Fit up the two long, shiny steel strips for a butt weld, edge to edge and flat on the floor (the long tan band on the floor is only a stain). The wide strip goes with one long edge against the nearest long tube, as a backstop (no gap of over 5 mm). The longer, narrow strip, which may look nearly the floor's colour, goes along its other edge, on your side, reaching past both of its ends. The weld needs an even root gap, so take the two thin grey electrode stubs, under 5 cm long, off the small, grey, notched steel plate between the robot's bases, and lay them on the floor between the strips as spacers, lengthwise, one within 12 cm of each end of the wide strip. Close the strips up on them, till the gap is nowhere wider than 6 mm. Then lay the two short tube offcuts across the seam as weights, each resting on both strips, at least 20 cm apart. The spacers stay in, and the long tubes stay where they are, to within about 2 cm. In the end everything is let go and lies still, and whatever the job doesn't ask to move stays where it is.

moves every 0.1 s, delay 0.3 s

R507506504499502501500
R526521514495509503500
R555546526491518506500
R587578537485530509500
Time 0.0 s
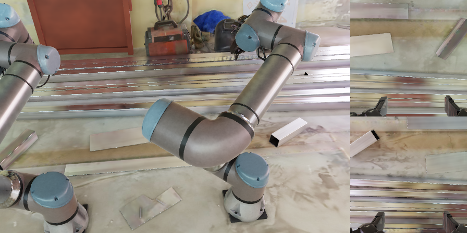C540 R570646509496587549401502490088 L376651486494589546401499488087

R577570531487526508500
R596596531483534510500
R572575520487526507500
R589602517483534508500
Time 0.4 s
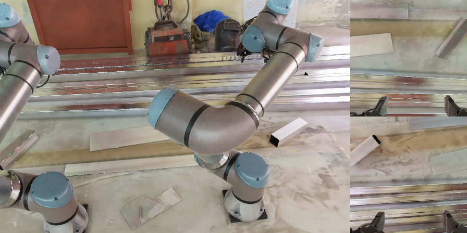C540 R581655515498590544400497502088 L376651486494589546401499488087

R568581510487527506500
R583609503483535507500
R563585499487527506500
R573610490484534507500
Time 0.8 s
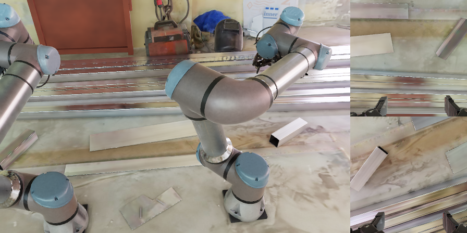C540 R601675520501595532404491528088 L376651486494589546401499488087

R554585490488526505500
R559604481485531505500
R557612472484533505500
R544591475487527504500
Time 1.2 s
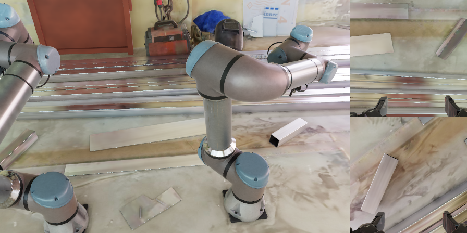C540 R618698521502598520415491552088 L376651486494589546401499488087

R538587472487526503500
R527567476490520502500
R518547482493514501500
R511530488495509501500
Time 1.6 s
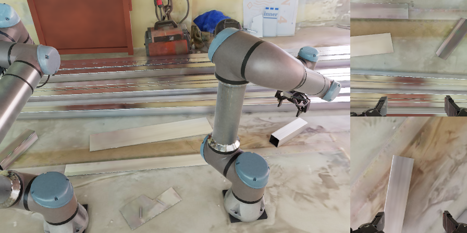C540 R632722515501600508431495572088 L376651486494589546401499488087

R506516493497505501500
R503508497
R502504498
R501502499
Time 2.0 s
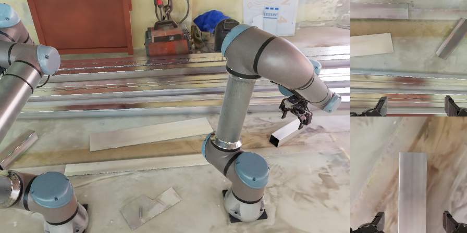C540 R637735511500600501441499581088 L376651486494589546401499488087

hold
hold
hold
hold
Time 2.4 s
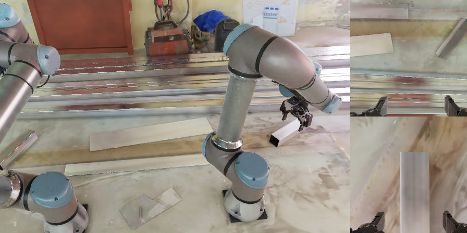C540 R637737510499600500443500582088 L376651486494589546401499488087

R500504502
R499509504
R499514504500500499495
R499517504500500499495
R498520502500500500490
R499521501500500500490
R499521501500500500488
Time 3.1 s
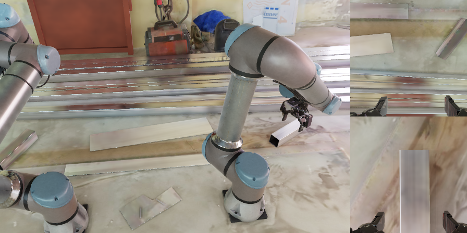C540 R637738511500600500443500582088 L376651486494589546401499488087

R499521500500499500491
R499518500500499500494
R498515500
R499510500500500500460
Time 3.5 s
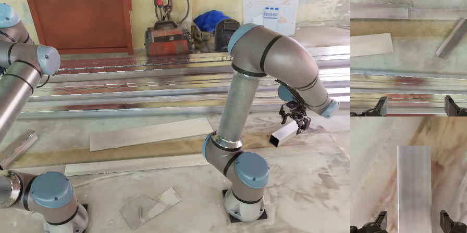C540 R637743511500600500443500582079 L376651486494589546401499488087

R499506500500500500460
R499503500500500500460
R499502500500500500460
R499501500500500500460
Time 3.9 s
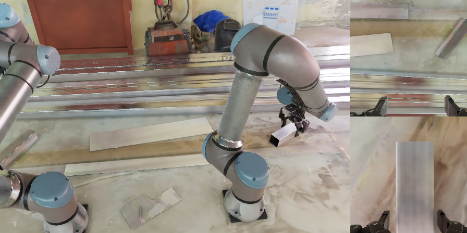C540 R637747511500600500443500582074 L376651486494589546401499488087

R499500500500500500460
R499500500500500500460
R499500500500500500460
R499494500
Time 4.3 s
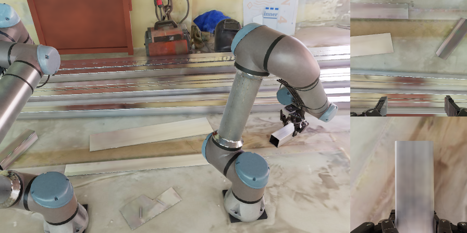C540 R637747511500600500443500582052 L376651486494589546401499488087

R499489500
R499483500
R500478500
R500476501
R500475501
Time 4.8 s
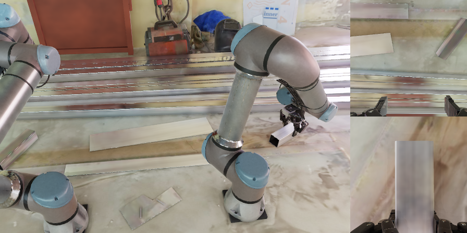C540 R637747511500600499443500582052 L376651486494589546401499488087

R500474501
R501474501
R501474501
R501474501
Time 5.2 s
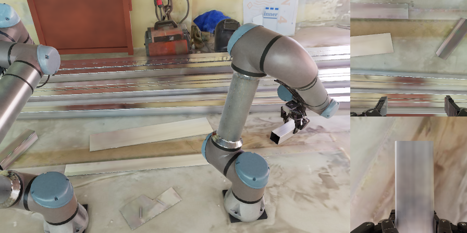C540 R637742511500600499443500582052 L376651486494589546401499488087

R501474500
R500474500
R500474500
R500475500
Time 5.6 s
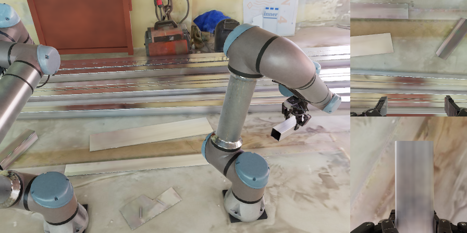C540 R637736511500600499443500582052 L376651486494589546401499488087

R501480501
R501486501
R501491501
R501494501
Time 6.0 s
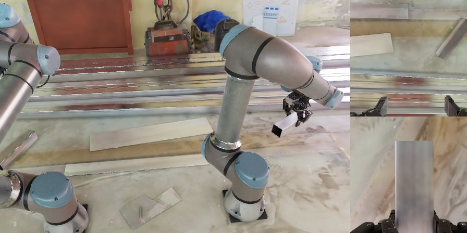C540 R637730511500600499443500582052 L376651486494589546401499488087

R501496501
R501497500
R500497500
hold
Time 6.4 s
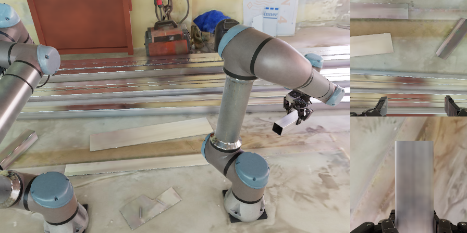C540 R637728511500600499443500582052 L376651486494589546401499488087

hold
hold
hold
hold
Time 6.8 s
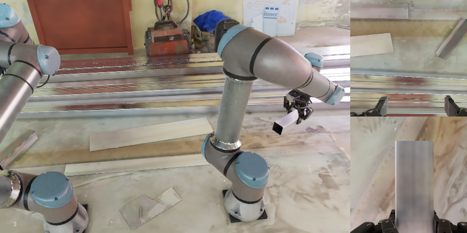C540 R637727511500600500443500582052 L376651486494589546401499488087

hold
R495501503500497501490
R479502509500490500490
R454504518500480500490
R423505526500467500490
R392507530500454500490
R364508528500442500490
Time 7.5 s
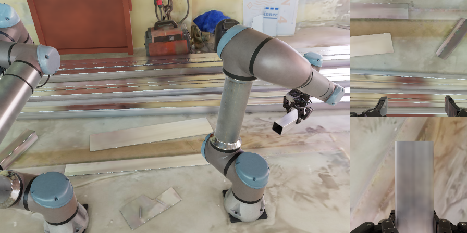C540 R635727512500600500440500580052 L376651486494589546401499488087

R387507520500452500490
R372508511500445500490
R360509499500439500490
R386508496500450500490
